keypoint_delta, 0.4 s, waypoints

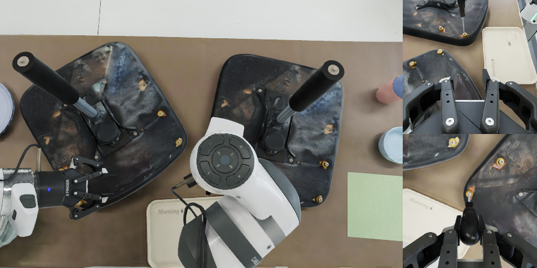R 34 650 11, 0 100 -2, 87 1 49, 26. L -209 643 -26, 73 68 4, 5 0 -100, 45. Camera 874, 1 99 15, 100 -1 0

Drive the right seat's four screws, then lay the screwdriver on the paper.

R501499495521500519479500481 L500500500500500505500500496
